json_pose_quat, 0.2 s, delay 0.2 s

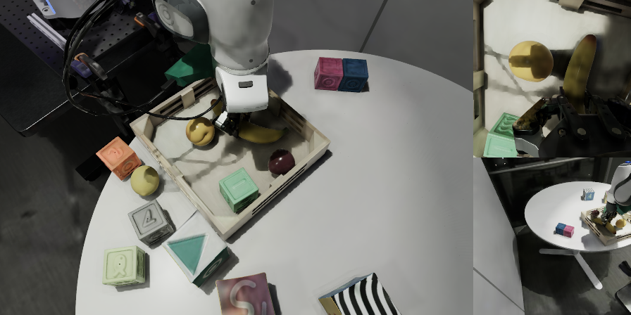R 535 3 28, 0 1 -100, -8 100 1, 33. Camera 764 -264 571, -30 34 -89, 75 66 0
{"arm": {"position": [0.535, 0.003, 0.028], "rotation": [0.001, 0.038, -0.999, -0.005], "gripper": 0.033}}

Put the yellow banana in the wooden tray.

{"arm": {"position": [0.545, 0.001, 0.029], "rotation": [-0.001, 0.037, -0.999, 0.003], "gripper": 0.000}}
